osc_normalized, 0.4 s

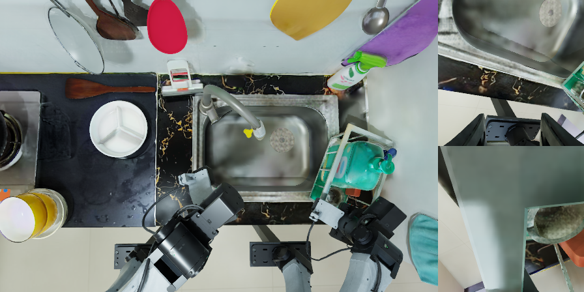R 146 -386 116, 5 -20 -98, 91 -40 13, 2. L 213 -23 250, 15 -33 -93, 40 -85 36, 42. Camera 301 0 873, 8 -2 -100, -1 -100 2

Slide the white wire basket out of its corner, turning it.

[-0.006, 0.011, -0.004, 0.009, 0.007, 0.002, 1.00, 0.000, 0.000, 0.000, 0.000, 0.000, 0.000, 0.15]
